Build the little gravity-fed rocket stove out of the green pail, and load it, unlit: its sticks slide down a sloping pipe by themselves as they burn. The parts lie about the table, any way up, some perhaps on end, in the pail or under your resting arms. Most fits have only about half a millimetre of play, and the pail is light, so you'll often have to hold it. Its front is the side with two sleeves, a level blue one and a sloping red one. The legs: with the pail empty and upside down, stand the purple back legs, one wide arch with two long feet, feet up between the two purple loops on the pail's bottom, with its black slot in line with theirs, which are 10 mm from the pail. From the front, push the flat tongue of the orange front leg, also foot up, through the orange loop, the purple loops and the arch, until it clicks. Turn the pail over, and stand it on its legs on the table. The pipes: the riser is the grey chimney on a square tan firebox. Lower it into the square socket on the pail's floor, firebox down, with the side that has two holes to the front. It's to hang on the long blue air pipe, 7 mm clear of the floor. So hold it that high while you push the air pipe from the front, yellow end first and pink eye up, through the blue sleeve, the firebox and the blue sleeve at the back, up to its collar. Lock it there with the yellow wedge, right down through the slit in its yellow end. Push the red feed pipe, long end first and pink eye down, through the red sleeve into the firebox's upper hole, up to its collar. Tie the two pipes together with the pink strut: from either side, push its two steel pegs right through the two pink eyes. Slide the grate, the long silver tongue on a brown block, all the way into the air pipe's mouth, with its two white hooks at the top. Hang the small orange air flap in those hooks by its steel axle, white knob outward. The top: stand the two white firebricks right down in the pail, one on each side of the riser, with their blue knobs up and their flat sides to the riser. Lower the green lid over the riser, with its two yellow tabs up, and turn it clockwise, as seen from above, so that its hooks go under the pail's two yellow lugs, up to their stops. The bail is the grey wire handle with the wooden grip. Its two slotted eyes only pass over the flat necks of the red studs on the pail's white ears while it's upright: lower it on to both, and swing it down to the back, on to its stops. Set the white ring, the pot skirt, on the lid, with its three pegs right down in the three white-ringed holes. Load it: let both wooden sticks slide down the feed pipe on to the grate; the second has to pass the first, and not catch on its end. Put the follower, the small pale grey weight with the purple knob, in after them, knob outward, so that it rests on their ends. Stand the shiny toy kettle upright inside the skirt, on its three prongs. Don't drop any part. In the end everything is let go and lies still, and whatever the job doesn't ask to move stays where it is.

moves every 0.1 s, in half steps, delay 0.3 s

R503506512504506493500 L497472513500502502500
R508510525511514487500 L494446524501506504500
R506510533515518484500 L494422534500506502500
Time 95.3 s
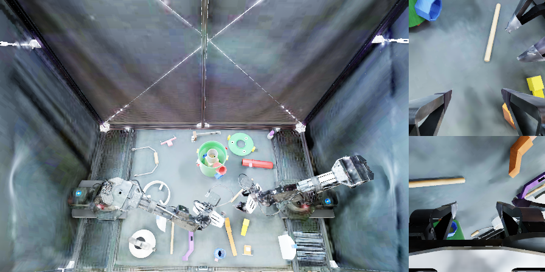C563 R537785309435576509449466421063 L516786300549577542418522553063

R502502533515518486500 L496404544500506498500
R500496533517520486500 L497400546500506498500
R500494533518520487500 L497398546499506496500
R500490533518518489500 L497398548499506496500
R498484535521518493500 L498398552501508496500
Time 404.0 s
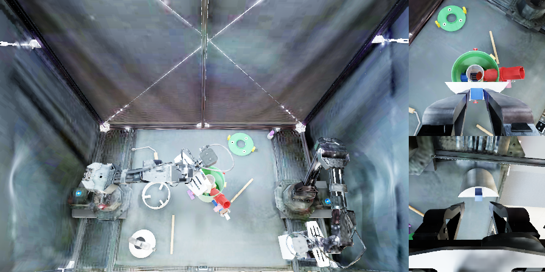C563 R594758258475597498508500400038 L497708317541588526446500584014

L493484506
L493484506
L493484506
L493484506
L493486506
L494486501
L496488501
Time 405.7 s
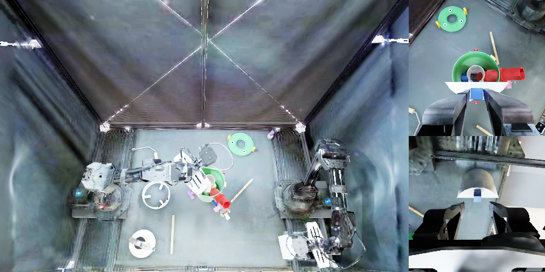C563 R595759257475597498509501400038 L497708318542587526446501584014

hold
hold
hold
hold
hold
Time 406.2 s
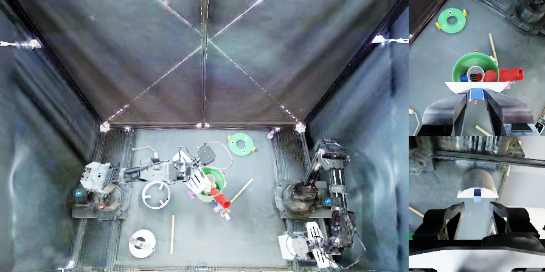C563 R595758257475597498509500400038 L496706318543587525446502584014

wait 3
L498524500
L498548499501500504490
L500554498
L501552498
L503560497
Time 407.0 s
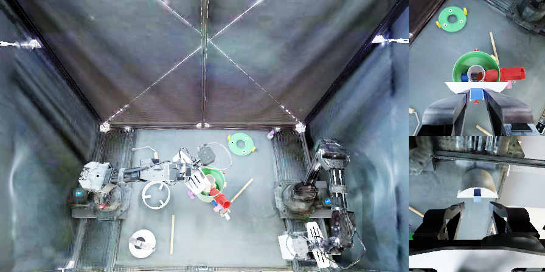C563 R595758257475597498509500400038 L496709318542587526446502584014

L503572495
L503566495
L503570495
L503574497
L501564498
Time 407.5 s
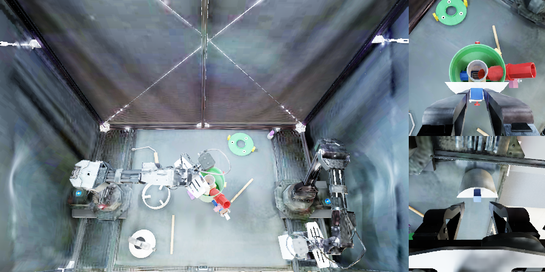C563 R595758257475597498509500400038 L496723318541588526445501584014

L501558498
L501550498
L503546497
L503538497
L501530498
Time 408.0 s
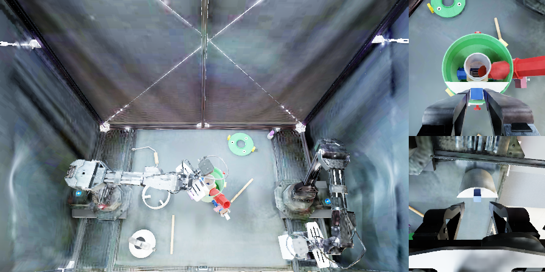C563 R595758257475597498509500400038 L496737318541588526445501584014

L501522498
L501518496
L501518498
L503518497
L501516496
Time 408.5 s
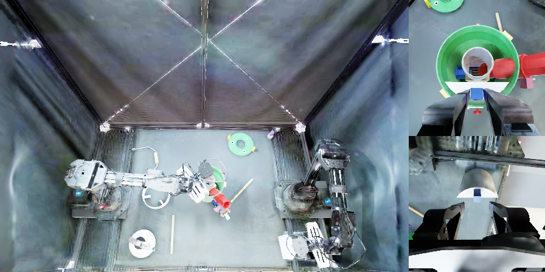C563 R595758257475597498509500400038 L496744318541588526445501584014

L501516496
L501510496
L503504495
L503500495
L501500496
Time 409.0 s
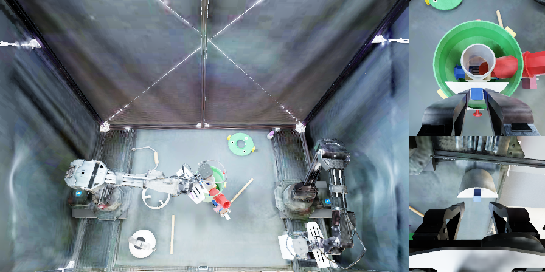C563 R595758257475597498509500400038 L496748318541588526445501584014

L501500496
L501500496
L501500496
L501500496
L501500496
L501502498
L501502496
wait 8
L502512500
L502520500
L500524500
L500524500
L500520500
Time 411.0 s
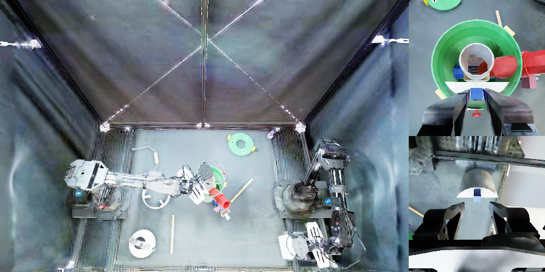C563 R595758257475597498509500400038 L496749318542587526446501584014

L500520500
L500520500
L500522500
L502520500
L500514498
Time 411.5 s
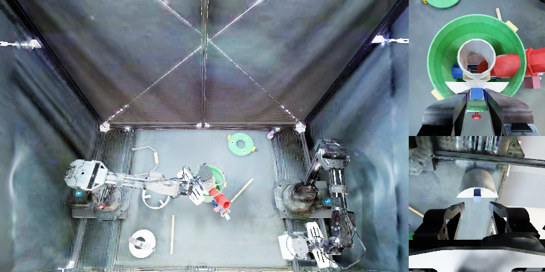C563 R595758257475597498509500400038 L496752318542587526446501584014

L500512498
L500510500
L500510498
L500510498
L500510498
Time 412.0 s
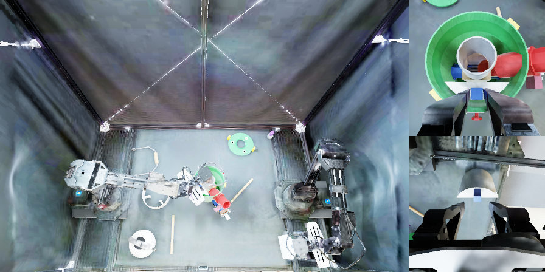C563 R595758257475597498509500400038 L496754318542587526446501584014

L501508498
L501508498
L501508498
L501506498
L501506498
L500506500
L500506500
L500506498
L500506498
L500506498
L500506500
L500504500
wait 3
L500502500499500502514
L500502498499500502510
L500500500498500500507
L500496502
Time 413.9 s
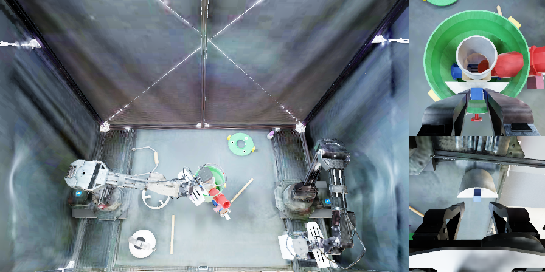C563 R595758257475597498509500400038 L496754318541587526446501584016

L501496504
L503496503
R496518501 L501496504
R492532500 L501496504
R490540500 L501496504
R491530504 L501496504
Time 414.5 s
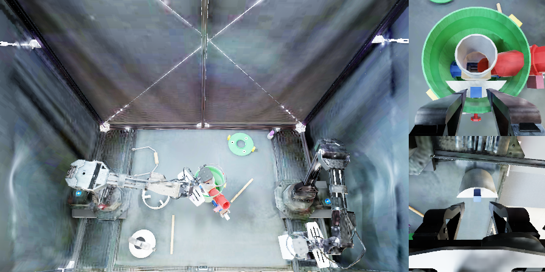C563 R595759257475597498509500400038 L496755317541588525445501584024

R491528506 L501496504
R493526504 L501496504
R493528504 L503496503
R493526506 L500496502
R493524506 L500496502
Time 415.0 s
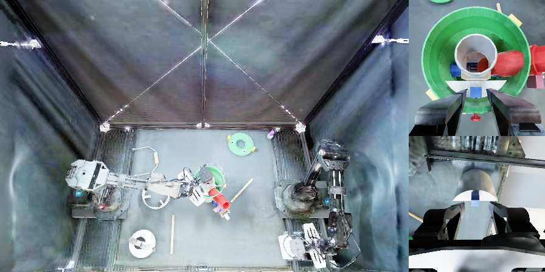C563 R593764256475597497509499400038 L495755317541588525446501584024

R491524506 L500496502
R492524508 L500496502
R494518508 L500496502
R496512507
R498510507
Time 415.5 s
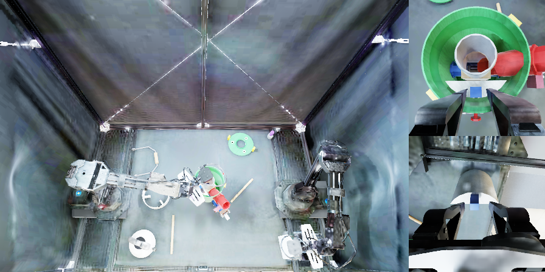C563 R592768256475597497509499400038 L496755317541588525446501584024

R498508507
R498508507
R498508507
R498508507
R498508507
R498508507
R497506505
R497504503
hold
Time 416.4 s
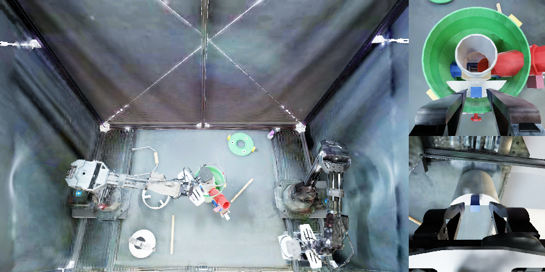C563 R592769256475597498509500400038 L496755317541588525446501584023

R499500502500502500462
R500500502500502500462
R500500502500500500475
R500500502500500500487
R500500502500500500487
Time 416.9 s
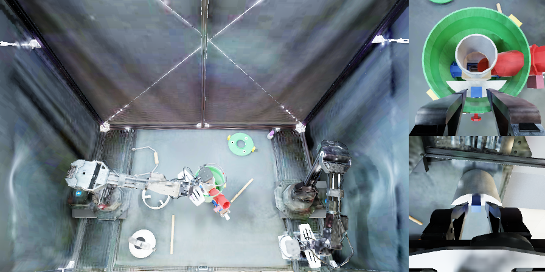C563 R592769257475597498509500400014 L496755317541588525446501584023

R500500502500502500487
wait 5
L497480497
L495460495
L482426500498496500500
L467404502497492503500
L440430531491478506500
L420470559486466512500
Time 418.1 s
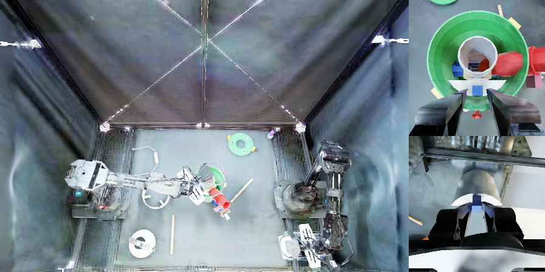C563 R592769257475597498508500400014 L495751318540588526445501583023

R498476500 L410510580484456512519
R495452503 L406540587483454516519
R474426519499498496490 L408560578481454515511
R453412536500496492490 L411572573481456515500
R431410556500498490490 L416580570481456513500
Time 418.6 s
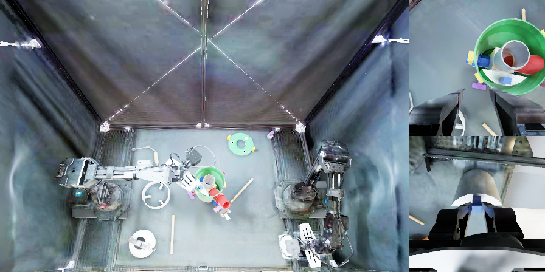C563 R592767258475597500508502400014 L479741330528592526426503567041

R423412564499498488490 L420586569481458513500
R422414567497498488490 L422590567482458511500
R421414565496496491490 L423594562482458509500
R423410564494494491490 L426596559482458509500
R425408564494492493490 L426600557482458509500
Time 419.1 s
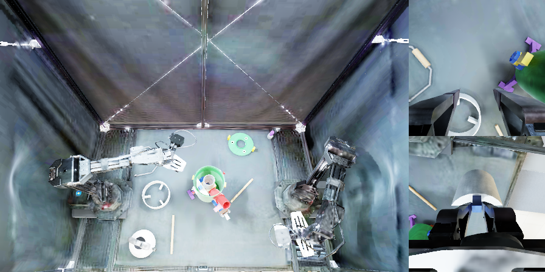C563 R578750270483598502513504401014 L462756347512597520408504539042

R423410562492492494490 L428604557481458507500
R423410562491492496490 L427610555480458509500
R421412563489490497490 L429610553480460509500
R419414563489488499490 L430608550479460507500
R417416566490488502490 L445588536483468506500
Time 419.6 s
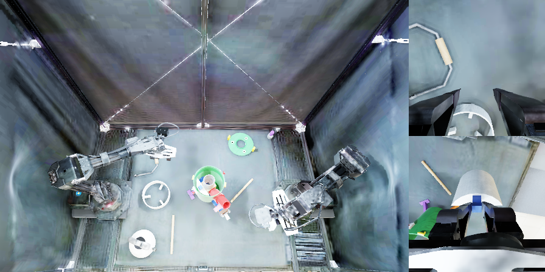C563 R561732286489599499520501402014 L447774362505599512400504507042

R416418568491486504490 L454574524487476505500
R414424571489484507490 L467558510489484505500
R413430573490482509490 L470550505489488505500
R410440578490480511490 L474542502489490505500
R406450579493478512490 L477538499491492504500
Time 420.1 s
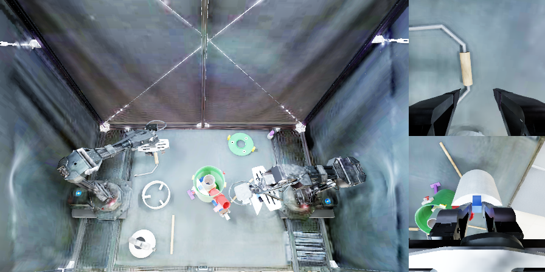C563 R544715301491599492530495405014 L437789372502600505401503484042

R406468579496476516490 L484530494493494504500
R408480578497476519490 L487524489493498504500
R427492563498480517490 L490520486493500504500
R446496546499484515490 L490518486493500504500
R461500532499488513490 L490520486493498506500
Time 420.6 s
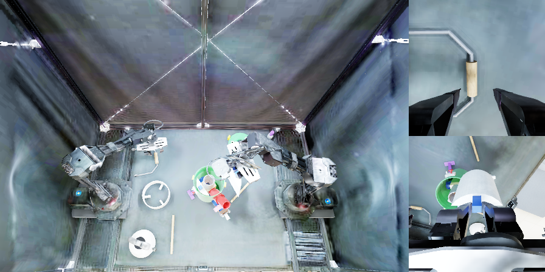C563 R523708320486598487545494411014 L435792374502600503402502479042

R467500525499488513490 L488520486493498506500
R475500516501490512490 L490518486495500503500
R482500513500492510490 L491518488495500503500
R491498504499494506490 L491516488495500503500
R498496500 L490516486495498503500
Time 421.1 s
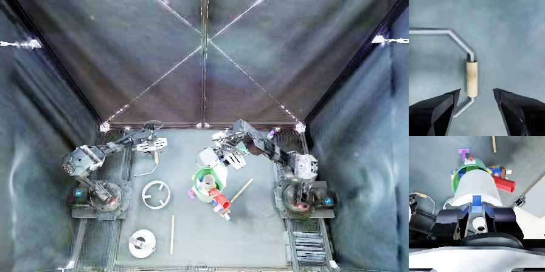C563 R514711328481597486552498415014 L435793374501600502402502479042

R501494498 L490516486495498503500
R501492498 L491516488495500503500
R501492498 L490516486495500503500
R501492498 L490516486495498503500
R501490498 L490516486495498503500
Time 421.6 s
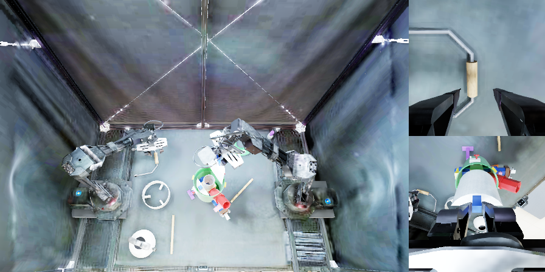C563 R512712329481597486554498416014 L435793374502600502402502479042

R501492498 L491516488495500503500
R501490498 L491516488495500503500
R501490498 L491516488495498503500
R501490498 L490516486493498504500
R501488498499498506490 L490516486493500504500
R501488498499498506490 L491516488495498503500
R503490495 L491516488495498505500
R505488495 L491516488495500505500
R505486495 L491516488495500503500
R507484496 L491516488495500503500
R507484496 L491516488495498503500
R507484496 L491516488495498503500
R507484496 L491516488493500504500
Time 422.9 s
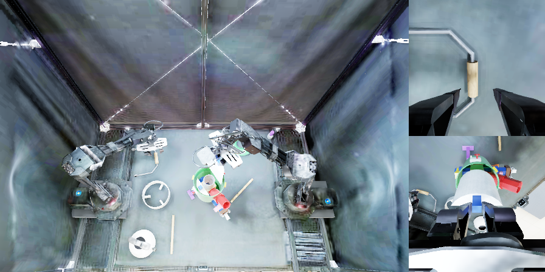C563 R512712329481597486554498416014 L434793374501600503402502479042

R507484496 L491516488493500504500
R505486497 L493516487495500503500
R505488495 L493514489495498503500
R503488495 L493516487495498503500
R503488495 L491516488495500503500
R503488495 L491516488495500503500
R503488497 L493516487495498503500
R503488497 L491516488495498503500
R503488497 L491516488495500503500
R507480494499498506490 L491516488495500503500
R510472491499498511490 L491516488495498503500
R509476494500498508490 L491516488495498503500
R505486497 L491516488495498503500
R502498500 L491516488495500503500
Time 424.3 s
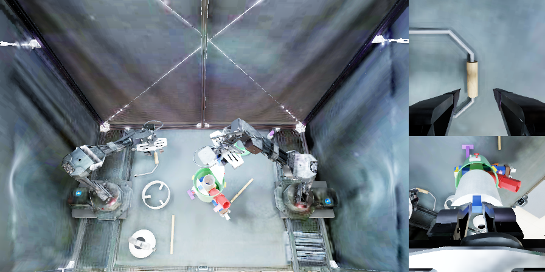C563 R512711329479597485555499416014 L434793374502600502402502479042

R498502500500500498490 L491516488495500503500
R499504502 L490516486493498506500
R497508503 L490516486493498506500
R495512503 L491514488495500503500
R495512503499502496490 L493514489
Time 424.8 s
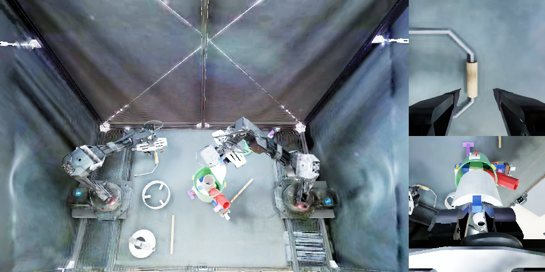C563 R513708328477596485555500417014 L434793374502600502402502479042

R497510505 L493516489495500503500
R495512505 L493516489495500503500
R495510505 L493514489495500503500
R495510503 L493514489495500503500
R495510503 L493514489495500503500
